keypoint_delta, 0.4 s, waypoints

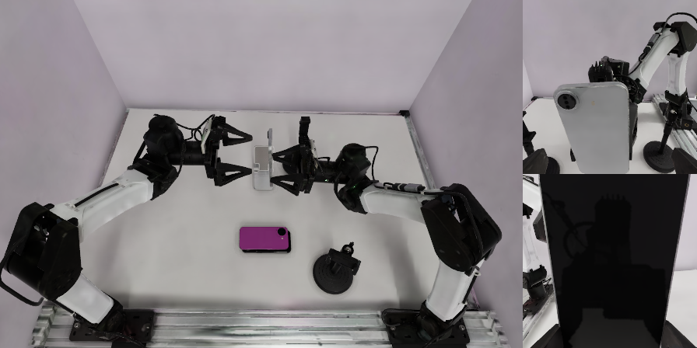R 44 633 434, -100 -7 3, 2 9 100, 71. L -27 563 426, 100 1 0, 0 -2 -100, 94. Camera 888, 1 84 55, 100 -1 0

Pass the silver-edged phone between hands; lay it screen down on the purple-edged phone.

R487479496506485505501469479 L500500500500500495500501504
